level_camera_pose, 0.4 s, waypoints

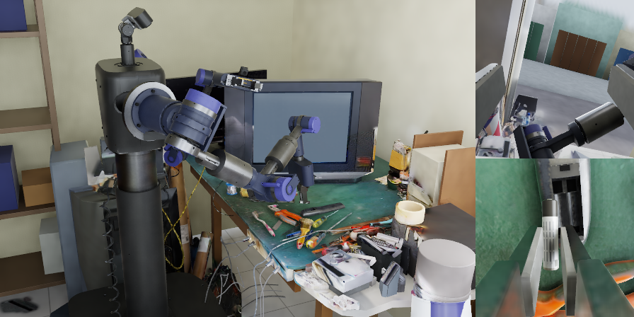R 256 817 1778, 16 99 1, 34 -4 -94, 11. L 44 351 1702, 37 -14 -92, -91 -26 -33, 64. Camera 876, 0 34 94, 100 0 0
R564704695516599501534496406011 L511588676537486408409474467064

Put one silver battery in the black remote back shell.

R568705691500600501544501410006 L511587675537486408409474467064
